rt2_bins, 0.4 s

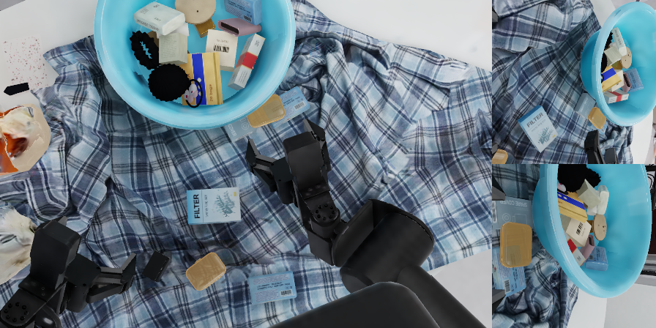R 376 -97 76, 85 2 -52, 2 -100 0, 86. L 301 203 153, 49 -53 -69, -73 -69 1, 106. Camera 153 36 1093, 19 -7 -98, -33 -94 0

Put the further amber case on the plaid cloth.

0 129 128 128 128 128 128 50 127 139 136 128 127 127 0
